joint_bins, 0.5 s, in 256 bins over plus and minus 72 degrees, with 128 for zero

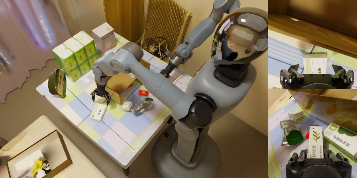R joints -137 -39 59 114 101 2 -12, 343 -59 45, 12 73 -67, 69 -55 -47, 46. L joints 127 83 -38 -72 -84 35 42, 527 305 48, -10 32 -94, -93 -36 -2, 93. Camera -27 612 1170, 35 -41 -84, -76 -66 0

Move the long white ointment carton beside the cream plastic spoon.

128 128 128 128 128 128 128 72 92 111 131 68 155 104 98 211
